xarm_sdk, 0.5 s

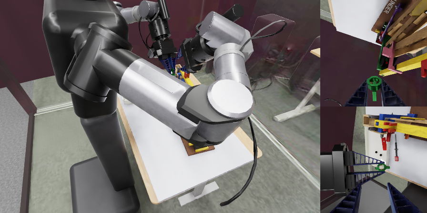R 306 -33 394, 0 70 -71, 0 -71 -70, 43. L 294 16 320, 0 -65 -76, 93 27 -23, 21. Camera -19 -605 821, 26 64 -72, 92 -38 0
right.set_servo_cartesian([306.4, -33.1, 393.8, -135.4, -0.2, 0.0])
right.set_gripper_position(350)
left.set_servo_cartesian([294.0, 16.5, 319.9, -163.0, 37.4, 116.8])
left.set_gripper_position(169)

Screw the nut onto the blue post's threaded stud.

right.set_servo_cartesian([306.4, -33.1, 393.7, -135.5, -0.2, -0.1])
right.set_gripper_position(355)
left.set_servo_cartesian([301.5, 9.2, 345.4, -164.0, 42.3, 113.4])
left.set_gripper_position(0)
